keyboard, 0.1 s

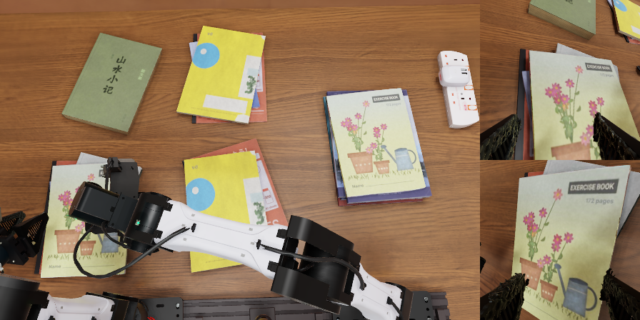R -259 785 167, -52 80 28, 85 49 18, 58. L -416 796 149, 31 55 77, 92 -36 -11, 58. Camera 897, 0 95 32, 100 0 0

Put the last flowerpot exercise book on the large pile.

R> f11 s1 k1 x1 L> d1 f10 s1 x1
